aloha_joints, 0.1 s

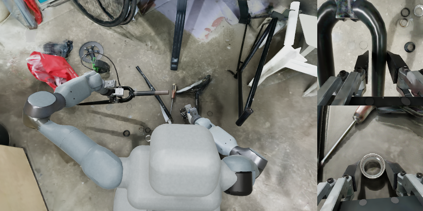R joints -51 59 -25 73 40 -16 9, 453 -111 21, 56 30 -77, 47 -88 0, 41. L joints -31 -34 106 -82 -41 3 43, 439 292 228, -1 -35 -94, -100 -5 2, 27. Camera -19 53 1531, 31 1 -95, 3 -100 0
[-0.548, -0.589, 1.858, -1.440, -0.724, 0.058, 0.753, 0.26, -0.897, 1.030, -0.443, 1.276, 0.695, -0.278, 0.160, 0.40]

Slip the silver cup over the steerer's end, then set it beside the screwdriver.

[-0.548, -0.589, 1.858, -1.440, -0.724, 0.058, 0.753, 0.00, -0.894, 1.038, -0.448, 1.255, 0.689, -0.265, 0.155, 0.00]
